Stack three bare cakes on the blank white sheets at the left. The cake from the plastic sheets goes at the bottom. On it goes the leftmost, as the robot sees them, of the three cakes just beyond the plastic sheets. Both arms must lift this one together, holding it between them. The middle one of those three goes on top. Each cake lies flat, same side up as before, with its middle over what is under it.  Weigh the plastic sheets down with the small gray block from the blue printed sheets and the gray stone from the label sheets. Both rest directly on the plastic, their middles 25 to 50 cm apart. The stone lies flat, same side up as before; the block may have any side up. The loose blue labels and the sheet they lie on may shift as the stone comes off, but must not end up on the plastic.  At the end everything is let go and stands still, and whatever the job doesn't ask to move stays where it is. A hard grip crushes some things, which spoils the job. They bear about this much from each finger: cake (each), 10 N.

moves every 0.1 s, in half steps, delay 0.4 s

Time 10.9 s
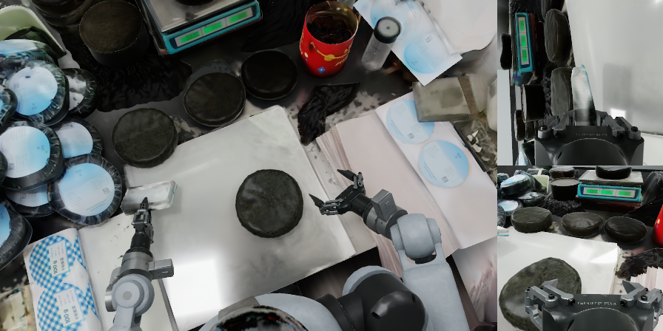C571 R550771334446559560576503565102e606729200 L434791327495550586504586450035e426753171

L532526533
L525530524
L512534512
L508532506
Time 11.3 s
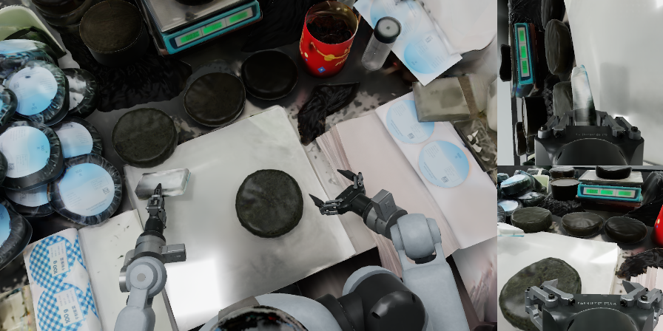C571 R550771334446559560576503565102e606729200 L441793336498550586502586450035e428758180

L504524502
L504520500
L505522498
L504520495
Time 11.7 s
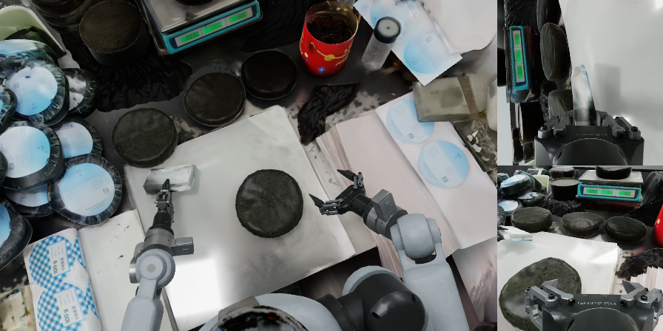C571 R550771334446559560576503565102e606729200 L444799340498551586501586449035e430760185

L502522494
L503522493
L503524493496502500505
L504524491
